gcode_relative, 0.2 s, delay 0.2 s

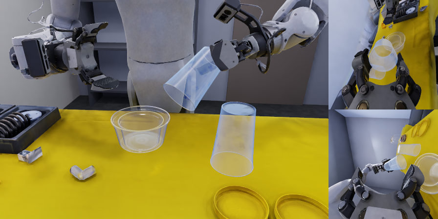R 306 -37 208, 37 92 10, 7 8 -99, 120. L 231 159 178, 47 -84 -27, -82 -31 -49, 70. Camera 791 125 312, -91 -10 -40, -11 99 0

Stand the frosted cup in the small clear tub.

T1 G91 G1 X-1.6 Y3.7 Z-4.2 A0.0 B0.0 C0.0 S120.6
T2 G91 G1 X6.5 Y-12.5 Z5.2 A-5.8 B-6.0 C1.9 S28.6
